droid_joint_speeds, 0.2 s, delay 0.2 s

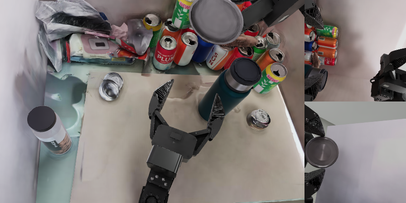R joints -116 -21 129 -71 -142 58 75, 378 72 481, -46 88 6, 10 12 -99, 71. L joints 30 7 -19 -123 5 -10 -6, 402 30 266, 90 -41 15, -43 -89 15, 92. Camera 154 203 706, 42 -15 -89, -7 -99 14

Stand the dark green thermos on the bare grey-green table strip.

[0.00, 0.00, 0.00, 0.00, 0.00, 0.00, 0.00, 0.41, -0.21, -0.10, -0.28, 0.56, -0.39, -0.07, 0.20, 0.00]
